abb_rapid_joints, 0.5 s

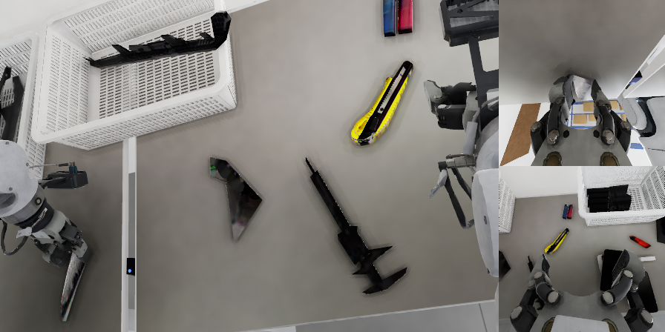R joints -89 -78 93 -126 -76 -3 63, 457 -245 204, 81 13 -58, 15 -99 0, 121. L joints 52 -27 -31 -84 12 16 -80, 255 419 14, -34 0 -94, 1 -100 0, 30. Camera 161 -207 727, 32 38 -87, 12 -93 -36
T_ROB_R: MoveAbsJ [-89.0,-78.2,93.0,-126.4,-75.7,-3.2,63.3], vmax, fine, tool0;
T_ROB_R: g_MoveTo 120.6;
T_ROB_L: MoveAbsJ [52.0,-27.2,-30.8,-84.2,12.1,16.1,-80.2], vmax, fine, tool0;
T_ROB_L: g_MoveTo 30.0;

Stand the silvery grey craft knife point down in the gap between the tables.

T_ROB_L: MoveAbsJ [56.5,-16.1,-37.1,-104.5,5.5,31.4,-65.9], vmax, fine, tool0;
T_ROB_L: g_MoveTo 0.0;
